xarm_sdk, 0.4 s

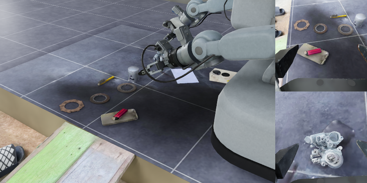R 560 -324 105, 58 9 -81, 14 -99 -1, 101. L 307 200 240, 82 -14 -56, -18 -98 -1, 101. Camera -247 1051 734, 50 -71 -50, -82 -58 0
right.set_servo_cartesian([560.1, -324.1, 105.1, -179.6, -35.9, 8.0])
right.set_gripper_position(850)
left.set_servo_cartesian([307.4, 200.3, 239.7, -179.0, -56.2, -11.3])
left.set_gripper_position(850)

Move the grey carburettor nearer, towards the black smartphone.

right.set_servo_cartesian([550.2, -322.0, 65.5, -179.5, -35.3, 8.0])
